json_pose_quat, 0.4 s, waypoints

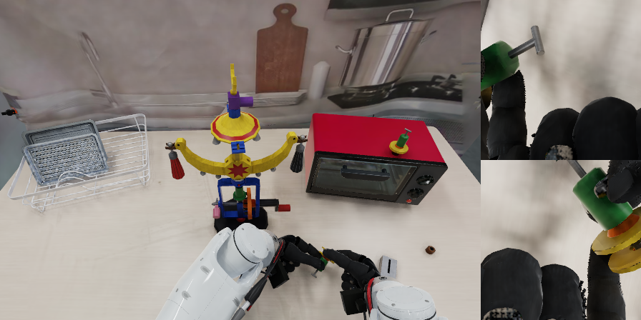R 363 -203 68, 73 67 -10, -25 39 88, 37, tips -13 -130 195, -6 -183 192, -4 -127 90, 6 -125 86, 10 -127 69. L 354 -185 57, -41 -91 -8, 50 -14 -85, 13, tips -17 147 187, -15 162 177, -11 134 94, -1 132 80, 10 126 67. Camera 95 -10 697, 69 2 -72, 0 -100 -3
{"right": {"position": [0.363, -0.203, 0.068], "rotation": [0.408, 0.129, 0.729, 0.535], "gripper": 0.037, "thumb": [-0.013, -0.130, 0.195], "index": [-0.006, -0.183, 0.192], "middle": [-0.004, -0.127, 0.090], "ring": [0.006, -0.125, 0.086], "little": [0.010, -0.127, 0.069]}, "left": {"position": [0.354, -0.185, 0.057], "rotation": [0.042, 0.340, 0.653, -0.675], "gripper": 0.013, "thumb": [-0.017, 0.147, 0.187], "index": [-0.015, 0.162, 0.177], "middle": [-0.011, 0.134, 0.094], "ring": [-0.001, 0.132, 0.080], "little": [0.010, 0.126, 0.067]}}

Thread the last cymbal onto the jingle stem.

{"right": {"position": [0.359, -0.200, 0.065], "rotation": [0.402, 0.130, 0.730, 0.537], "gripper": 0.032}, "left": {"position": [0.354, -0.185, 0.058], "rotation": [0.041, 0.340, 0.653, -0.676], "gripper": 0.000, "thumb": [-0.018, 0.147, 0.187], "ring": [-0.001, 0.132, 0.079]}}
